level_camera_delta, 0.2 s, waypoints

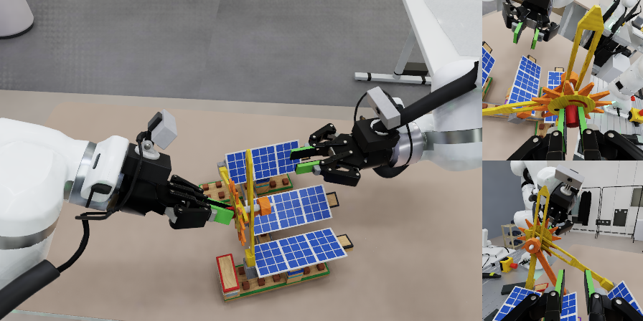R 108 509 417, -97 -2 -23, -23 -2 97, 30. L -30 493 298, 89 46 -2, 22 -47 -85, 18. Camera 738, 0 77 64, 100 0 0

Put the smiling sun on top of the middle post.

R500500500500500500501 L499500498500500500482
